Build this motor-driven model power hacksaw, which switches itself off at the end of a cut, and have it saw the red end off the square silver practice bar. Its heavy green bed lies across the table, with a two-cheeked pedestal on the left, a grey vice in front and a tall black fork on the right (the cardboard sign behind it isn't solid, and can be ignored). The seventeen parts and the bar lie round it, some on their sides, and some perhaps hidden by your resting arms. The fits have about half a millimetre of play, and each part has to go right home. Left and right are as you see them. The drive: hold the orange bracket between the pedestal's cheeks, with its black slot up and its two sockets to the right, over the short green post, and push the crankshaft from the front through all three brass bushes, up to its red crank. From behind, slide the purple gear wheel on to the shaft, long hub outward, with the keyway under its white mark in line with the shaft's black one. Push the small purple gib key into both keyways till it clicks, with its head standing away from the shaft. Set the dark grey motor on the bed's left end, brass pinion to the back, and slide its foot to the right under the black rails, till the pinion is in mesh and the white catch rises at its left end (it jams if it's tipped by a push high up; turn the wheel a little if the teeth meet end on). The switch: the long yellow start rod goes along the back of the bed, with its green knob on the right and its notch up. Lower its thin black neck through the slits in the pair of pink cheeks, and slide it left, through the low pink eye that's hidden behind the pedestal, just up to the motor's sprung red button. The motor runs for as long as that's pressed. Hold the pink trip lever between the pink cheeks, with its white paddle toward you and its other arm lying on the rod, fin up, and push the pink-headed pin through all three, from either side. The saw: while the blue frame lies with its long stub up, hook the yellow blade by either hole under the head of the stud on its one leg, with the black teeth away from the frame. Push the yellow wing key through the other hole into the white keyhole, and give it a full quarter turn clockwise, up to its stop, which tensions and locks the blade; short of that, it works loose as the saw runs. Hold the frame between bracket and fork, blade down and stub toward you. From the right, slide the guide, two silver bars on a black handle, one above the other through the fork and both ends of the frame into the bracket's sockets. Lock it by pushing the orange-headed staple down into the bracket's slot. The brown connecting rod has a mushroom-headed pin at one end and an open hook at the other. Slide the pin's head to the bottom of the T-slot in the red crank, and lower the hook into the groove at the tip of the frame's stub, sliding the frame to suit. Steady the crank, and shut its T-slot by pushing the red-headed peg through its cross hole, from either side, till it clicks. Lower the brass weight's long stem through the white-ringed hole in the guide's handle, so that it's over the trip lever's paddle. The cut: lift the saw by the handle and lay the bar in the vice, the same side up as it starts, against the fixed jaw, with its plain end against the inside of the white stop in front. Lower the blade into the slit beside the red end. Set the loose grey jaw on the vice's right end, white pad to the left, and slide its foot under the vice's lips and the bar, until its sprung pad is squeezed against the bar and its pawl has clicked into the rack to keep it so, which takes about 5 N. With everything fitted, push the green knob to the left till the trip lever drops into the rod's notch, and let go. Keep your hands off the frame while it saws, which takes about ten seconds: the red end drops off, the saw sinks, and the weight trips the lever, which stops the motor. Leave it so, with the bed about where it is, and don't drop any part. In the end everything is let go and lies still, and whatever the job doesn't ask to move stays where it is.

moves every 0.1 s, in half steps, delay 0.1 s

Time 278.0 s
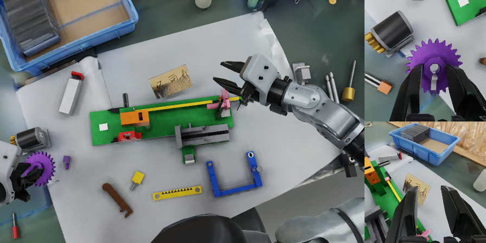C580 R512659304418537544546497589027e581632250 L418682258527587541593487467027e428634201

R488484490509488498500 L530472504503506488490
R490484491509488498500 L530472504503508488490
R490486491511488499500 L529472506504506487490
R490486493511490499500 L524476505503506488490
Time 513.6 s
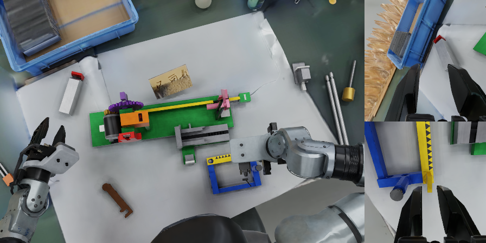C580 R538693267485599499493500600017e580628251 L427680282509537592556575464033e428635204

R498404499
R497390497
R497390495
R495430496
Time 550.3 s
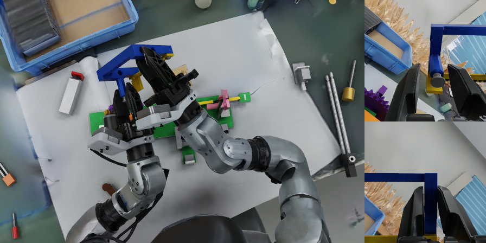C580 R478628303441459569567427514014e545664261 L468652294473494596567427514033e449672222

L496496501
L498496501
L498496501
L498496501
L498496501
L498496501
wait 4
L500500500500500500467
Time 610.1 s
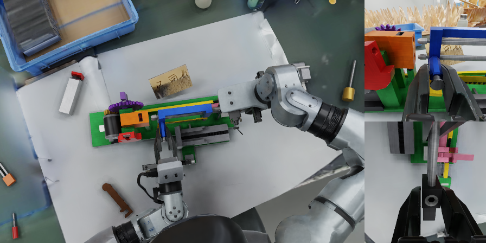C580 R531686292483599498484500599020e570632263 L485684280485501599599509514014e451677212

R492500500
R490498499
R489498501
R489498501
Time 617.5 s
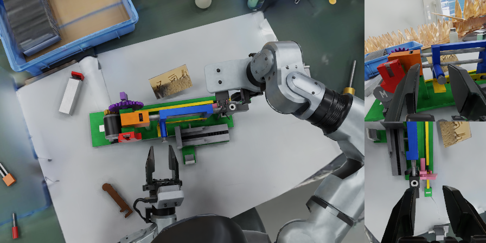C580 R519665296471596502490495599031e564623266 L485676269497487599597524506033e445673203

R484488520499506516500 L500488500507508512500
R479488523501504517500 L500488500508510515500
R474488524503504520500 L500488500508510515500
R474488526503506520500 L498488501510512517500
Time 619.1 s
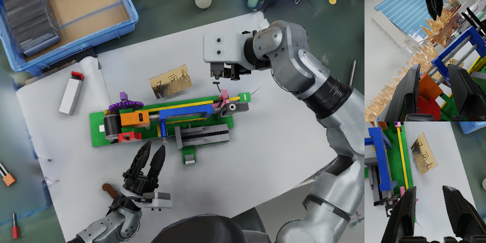C580 R510661307447584508501491600031e562625268 L483673269542482589562577486033e432656205

R498496501 L482526499499516541500
R498496501 L480528498497516541500
R498496499 L475528499495512538500
R496496499 L473528499496512536500
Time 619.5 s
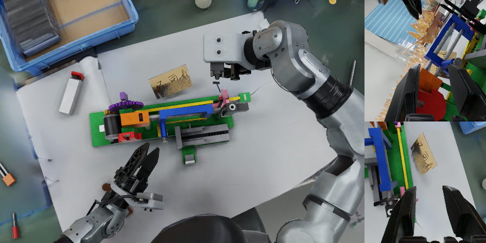C580 R510661307446584508501491600031e562625268 L480677269554494584540589480033e430650205

R496496499 L477522500496508528500
R496496501 L475522501496506528500
R496496499 L471522500496506528500
R496496499 L469522499496506530500
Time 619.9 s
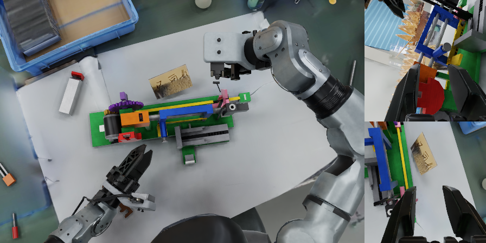C580 R510661307446584509501491600031e562625268 L477681268560507580522595476033e429646204

R496496499 L467522499494506527500
R498496499 L466522501494504527500
R496496499 L465522500494504527500
R496496501 L470516502496502522500
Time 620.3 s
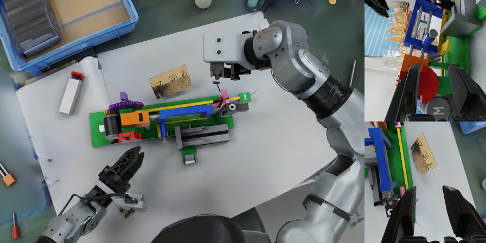C580 R510661307446584509501491600031e562625268 L473685267561519577505596472033e429643204

R496496501 L468514501496502520500
R496496499 L466514501496500522500
R496496499 L460516501495500526500
R496496499 L464514502496500522500
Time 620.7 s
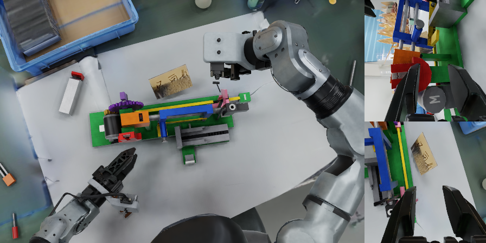C580 R510661307447584508501491600031e562625268 L469689266560530574491595469033e428641203

R498496501 L462514502494500521500
R498496501 L460514501494500521500
R496496499 L456514500493500523500
R496496499 L456514500495500524500
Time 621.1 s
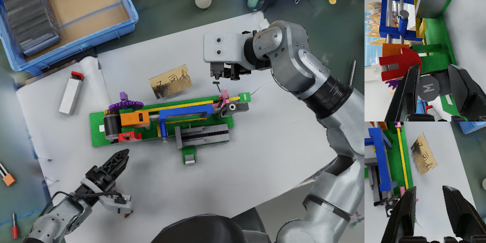C580 R510661307447584508501491600031e562625268 L465691266558539572480592466033e428640203

R496496499 L466508501497498516500
R498496501 L466506501497498516500
R498496501 L462506502495498517500
R496496499 L456508502494498521500
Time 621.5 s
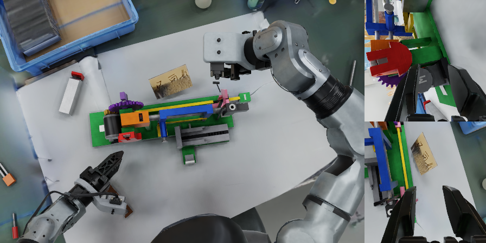C580 R510661307447584508501491600031e562625268 L460693265555546569471589464033e428638203

R496496499 L456508502494498521500
R496496499 L462506502497498518500
R498496501 L460504501497496516500
R498496501 L456502502497496518500
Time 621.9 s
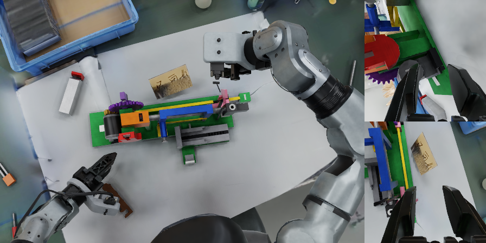C580 R510661307446584508501491600031e562625268 L456696264551554567461584461033e428637202

L452502501496496520500
R496498499 L452502501496498522500
R496498499 L456502502497496518500
L456500502497496518500
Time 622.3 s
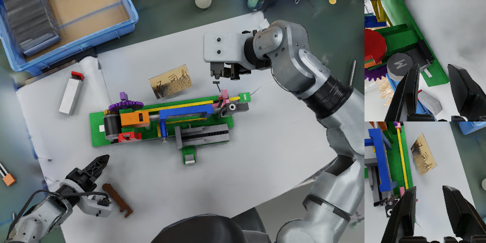C580 R510661307446584509502491600031e562625268 L450698263546562564453578459033e428636202

L454498501497496518500
L451498503496496520500
L451498503496496520500
L451496503496494520500
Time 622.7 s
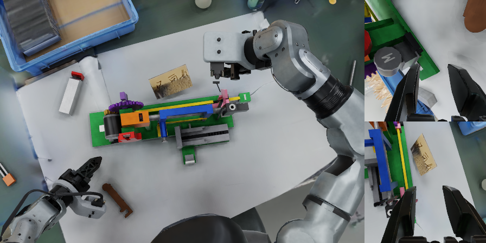C580 R510660307446584509502491600031e562625268 L445699261540568562446571456033e428635202

L450494500496494520500
L450494500497494518500
L450494500497496518500
L448492500496494520500
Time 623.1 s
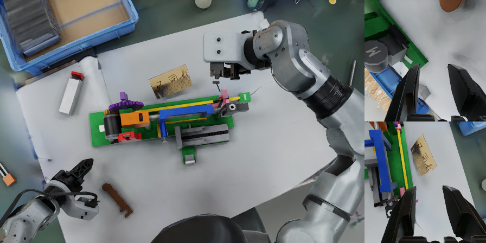C580 R510660307446584509501491600031e562625268 L439700260533574559439564453033e428634201

L448492500496494520500
L460490503500494515500
L460490503500494515500
L454488501497494516500
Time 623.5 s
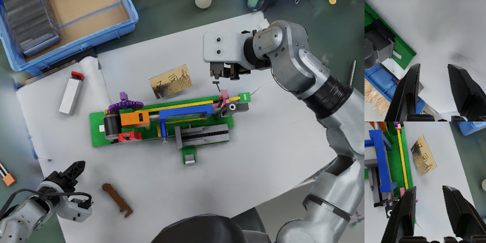C580 R510660307446584509501491600031e562625268 L434701259526579556434557451033e429633201

L448488500497494518500
L449488498497494518500
L449488498497494518500
L456488500500494515500
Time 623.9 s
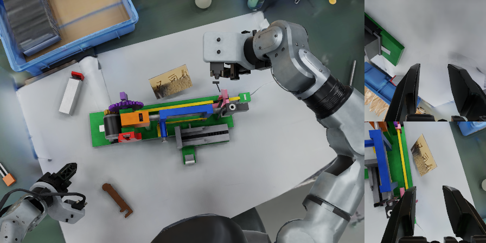C580 R510660307446584509501491600031e562625268 L429701257519583553430549449033e429633201

L456486500500492515500
L454486499497492516500
L449486498497492518500
L449484496497492518500
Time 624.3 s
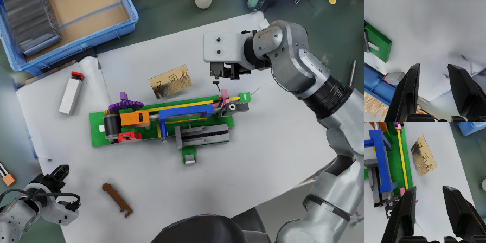C580 R510660307446584509501491600031e562625268 L424701256512586550427542446033e429632201

L449484496497492518500
L453484497499494516500
L455484497499494516500
L454482495499492516500
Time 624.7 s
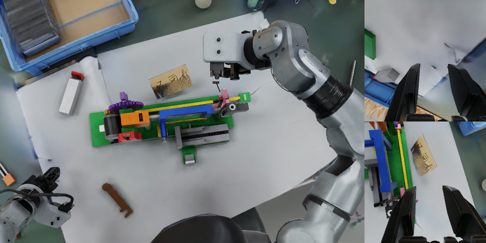C580 R510660307446584509501491600031e562625268 L418701255504588547424533444033e429631200

L449480496497492516500
L449480496497492516500
L450480494497492518500
L456482494497492516500
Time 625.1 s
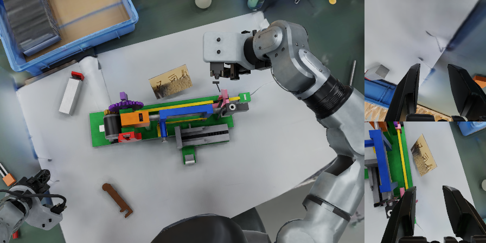C580 R510660307446584509501491600031e562625268 L412700253495590544422524442033e429631200

L456480496499492516500
L456480494500492515500
L456478494500492515500
L457478496500492515500
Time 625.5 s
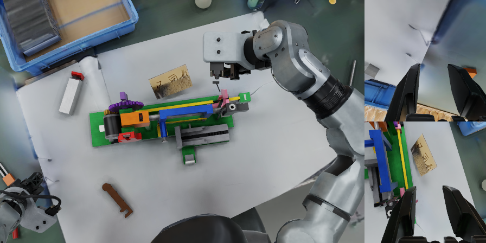C580 R510660307446584509501491600031e562625268 L407699251488590541421517440033e429631200

L462480495501492513500
L464480496501492513500
L466480496501492511500
L466480496501492511500
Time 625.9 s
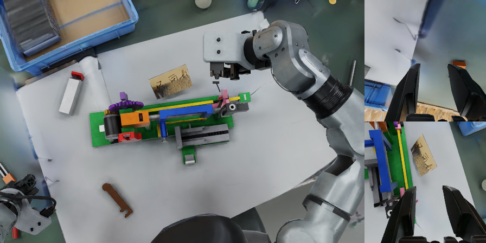C580 R510660307446584509501491600031e562625268 L404698250483591539421512439033e429630200

L470482497502492509500
L471482498502494509500
L471484498502494509500
L473484499502494507500
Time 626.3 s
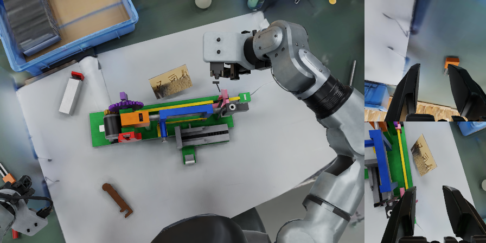C580 R510660307446584509501491600031e562625268 L402698249480591537422508438033e429630200

L473484499502492507500
L475486501502494507500
L477486502502494507500
L477486502502494507500
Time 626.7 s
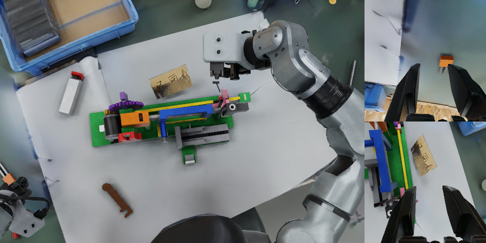C580 R510660307446584509501491600031e562625268 L400698248477591536422505438033e429630200

L477484500504494507500
L477484500504494507500
L475486499504494507500
L476488497502494507500
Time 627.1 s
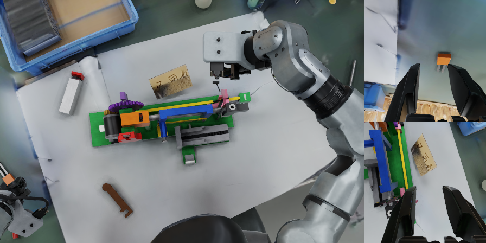C580 R510660307446584509501491600031e562625268 L399698248476590536422504437033e429631200

L474488497500492508500
L476488495500492506500
L478488498503494505500
L482486499503494505500
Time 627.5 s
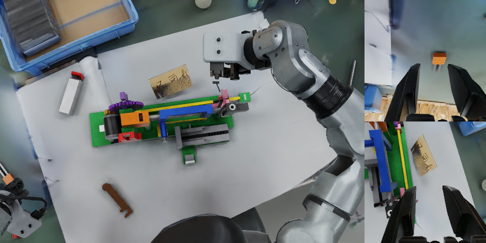C580 R510660307446584509501491600031e562625268 L397698247473590534423501436033e429631200

L484486499503494505500
L485486500503494503500
L487486502505496504500
L485486502505496504500
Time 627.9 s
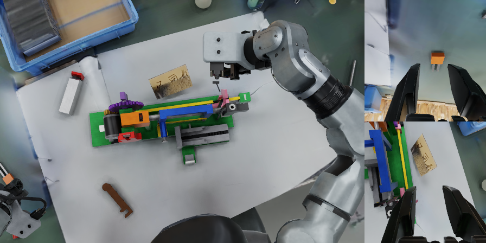C580 R510660307446584509501491600031e562625268 L397698247472590534423500436033e429631200

L485486502505494504500
L484488499503494503500
L485488500503494503500
L486488498503494503500
L485488500504494501500
L485488500504494501500
L484488499503494503500
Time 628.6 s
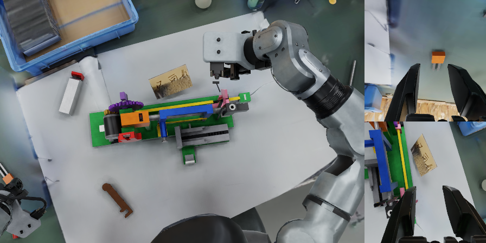C580 R510660307446584509501491600031e562625268 L397698247472590534423500436033e429631200

L487488501503496503500
L487488501503496503500
L487488501503496503500
L487488501503494503500
L487486501503494503500
L489488503504496501500
L491488504
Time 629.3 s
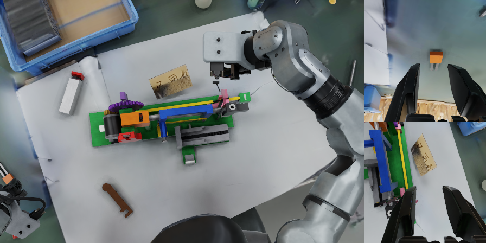C580 R510660307446584509501491600031e562625268 L396697247471590534423499436033e429631200

L489490501
L491490504
L491490504
L491490502
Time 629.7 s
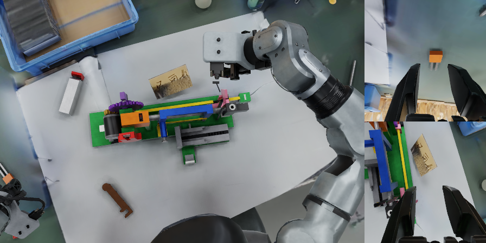C580 R510660307446584509501491600031e562625268 L396697247472590534423500436033e429631200

L493490504
L493490504
L491494504
L490496505
L486498506503496503500
L486498504503496503500
L486498504503496503500
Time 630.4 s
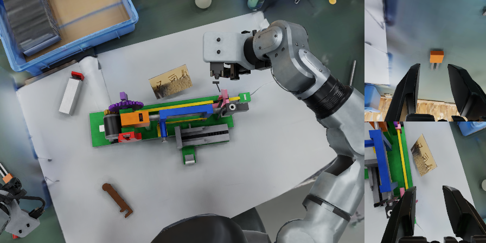C580 R510660307446584509501491600031e562625268 L396698248472590534423500436033e429631201

L487500502503496503500
L487502502
L485502502
L485502502
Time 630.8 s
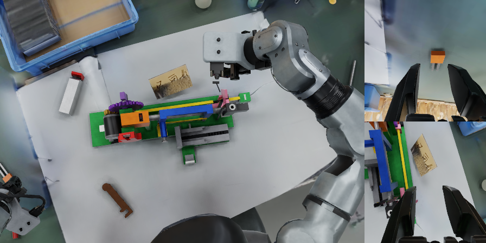C580 R510660307446584509501491600031e562625268 L395699249471589535423501436033e429632202

L485500500
L485500500
L487502501
L487502501
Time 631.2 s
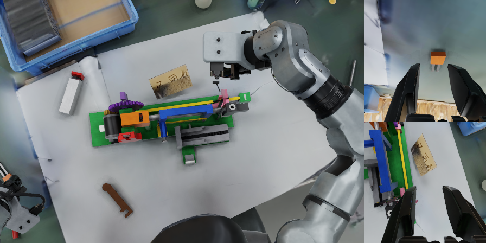C580 R510660307446584509501491600031e562625268 L395700249471589535423501436033e428633203

L485502500
L485502500
L485502500
L485502500
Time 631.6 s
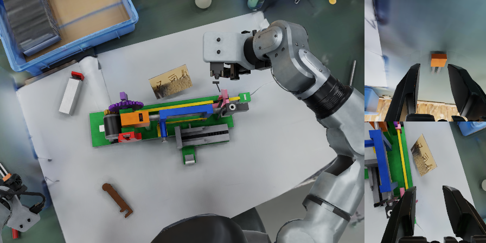C580 R510660307446584509501491600031e562625268 L394702250471589535423501436033e428634204

L485502500
L486502498
L488502499
L487502501
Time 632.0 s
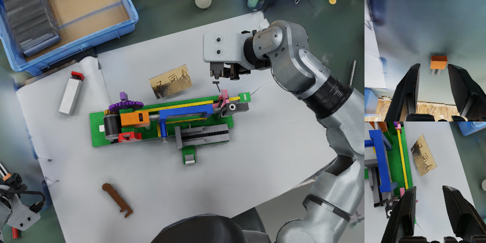C580 R510660307446584509501491600031e562625268 L394703250471589535423501436033e428635205

L487500501
L485500500
L485500500
L487502501
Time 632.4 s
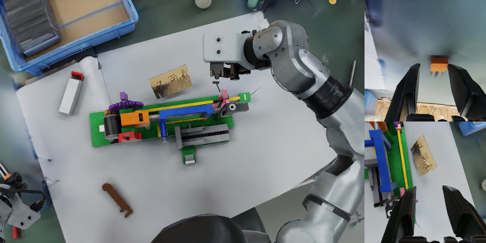C580 R510660307446584509501491600031e562625268 L393704251471589535423501436033e428636206

L486502498
L488498499
L488496497
L490494497
